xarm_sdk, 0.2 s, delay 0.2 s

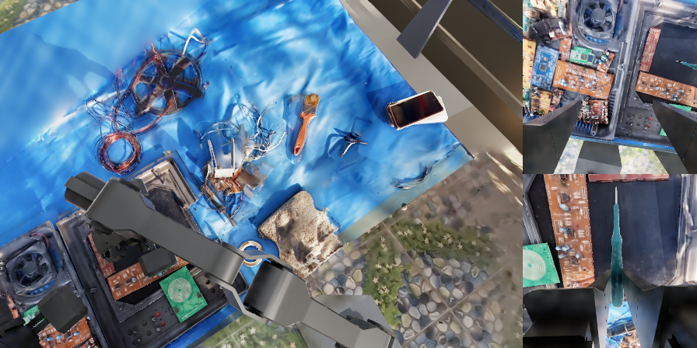R 397 62 66, 5 8 -100, 100 0 5, 10. L 296 262 155, 23 2 -97, 27 -96 4, 86. Camera 181 -87 777, 30 -15 -94, -45 -89 0
right.set_servo_cartesian([397.3, 62.4, 66.3, 177.0, -4.6, 90.5])
right.set_gripper_position(96)
left.set_servo_cartesian([295.8, 262.1, 155.0, 177.7, -13.1, 16.4])
left.set_gripper_position(850)

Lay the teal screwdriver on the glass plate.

right.set_servo_cartesian([396.2, 63.2, 58.2, 177.8, -4.2, 90.4])
right.set_gripper_position(0)
left.set_servo_cartesian([295.7, 261.9, 155.0, 177.6, -13.1, 16.4])
left.set_gripper_position(847)
